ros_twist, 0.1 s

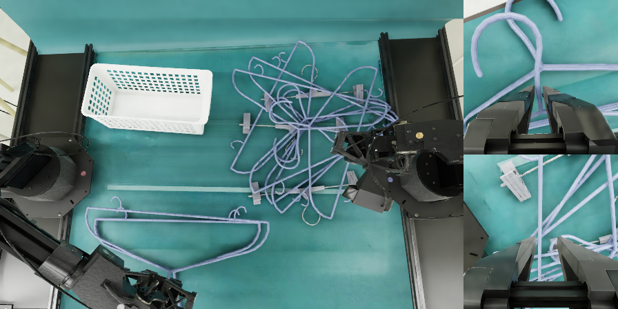R 27 -274 112, 9 0 -100, 32 95 3, 17. L -248 155 102, 0 0 -100, 31 95 0, 4. Camera -144 5 799, 26 1 -97, 0 -100 -1

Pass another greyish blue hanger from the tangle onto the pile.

right_twist: {linear: {x: 0.003, y: 0.004, z: 0.000}, angular: {x: -0.03, y: 0.01, z: -0.01}}
right_gripper: {position: 0.017}
left_twist: {linear: {x: -0.013, y: -0.003, z: -0.040}, angular: {x: 0.00, y: -0.05, z: 0.14}}
left_gripper: {position: 0.000}
